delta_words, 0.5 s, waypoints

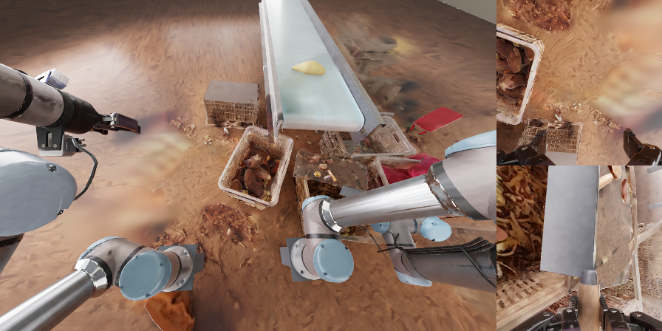R 703 738 251, 22 74 63, 18 -67 72, 26. L -356 338 303, 0 88 48, -100 1 -2, 87. Camera 812, 3 87 49, 100 -3 0

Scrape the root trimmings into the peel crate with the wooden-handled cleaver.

R left 7 up 5 away 91 tipaway 0 close 26
